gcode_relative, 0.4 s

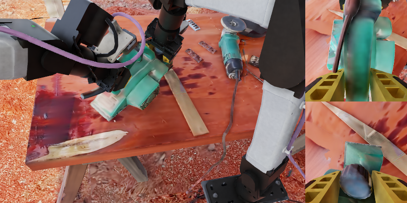R 400 -155 123, 29 2 -96, -66 -72 -21, 46. L 294 -23 158, 45 -50 -74, -76 -65 -2, 32. Camera -81 2 556, 56 -19 -80, -19 -98 10

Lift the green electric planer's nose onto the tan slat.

T1 G91 G1 X-13.0 Y-27.3 Z-1.4 A0.3 B0.2 C-14.0 S0.0
T2 G91 G1 X24.6 Y-14.3 Z9.1 A-0.1 B-1.8 C-15.0 S0.0
